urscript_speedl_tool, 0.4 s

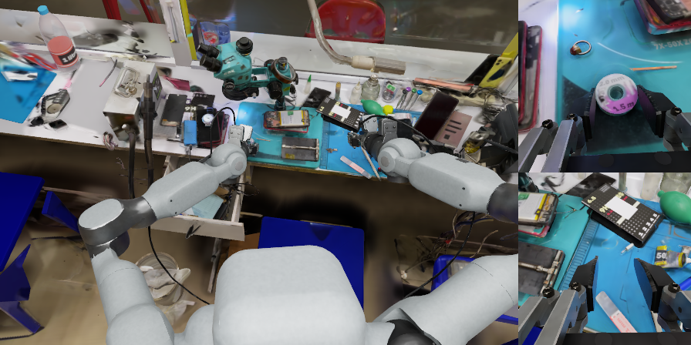R 302 1000 703, -11 70 70, 99 0 15, 38. L -40 1103 735, 14 74 66, 98 0 -21, 40. Camera 1127, 0 87 49, 100 0 0

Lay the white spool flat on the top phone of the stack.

speedl(in_tool([0.000, 0.000, 0.000, 0.00, 0.00, 0.00]), a=5) # right
rq_move(159) # right
speedl(in_tool([0.029, 0.001, -0.029, 0.00, 0.01, 0.00]), a=5) # left
rq_move(255) # left
